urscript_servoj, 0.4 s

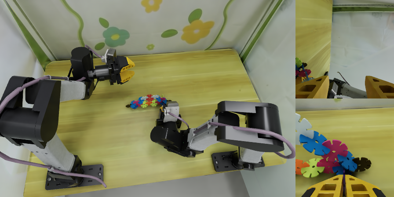R joints 73 112 31 37 66 43, 236 -51 30, 96 1 -29, 1 -100 -2, 1. L joints -12 103 45 44 69 -83, 351 82 166, 16 -98 -9, 12 -8 99, 40. Camera -53 84 726, 44 -8 -90, -10 -99 5
servoj([1.2724, 1.9632, 0.5377, 0.6396, 1.1484, 0.7569]) # right
rq_move(252) # right
servoj([-0.2012, 1.8026, 0.7798, 0.7720, 1.1964, -1.4440]) # left
rq_move(146) # left

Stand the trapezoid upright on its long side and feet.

servoj([1.2737, 1.9803, 0.5371, 0.6443, 1.1623, 0.7511]) # right
rq_move(255) # right
